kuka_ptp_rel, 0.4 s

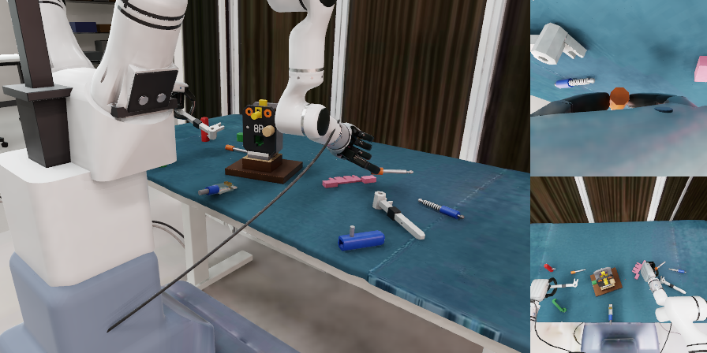R joints 83 -100 -31 -76 -11 66 -76, 521 -244 58, 34 -61 -72, 73 65 -20, 16, tips -8 100 115, -25 114 146, -24 69 86, -40 74 73, -55 78 62. L joints -29 -74 -1 -93 64 73 14, 418 318 121, 33 -37 -87, 93 -2 36, 13, tips -13 98 114, 3 114 148, 10 72 83, 28 75 80, 45 79 71. Camera -314 -648 377, 70 63 -35, 67 -74 0

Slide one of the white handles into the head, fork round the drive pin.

R: PTP_REL {A1 3.56, A2 2.28, A3 -1.25, A4 -5.29, A5 -2.55, A6 -0.43, A7 -1.12}
R: GRIP(0.0)
L: PTP_REL {A1 -4.15, A2 3.18, A3 2.02, A4 -5.32, A5 4.27, A6 2.33, A7 13.11}
L: GRIP(0.0)
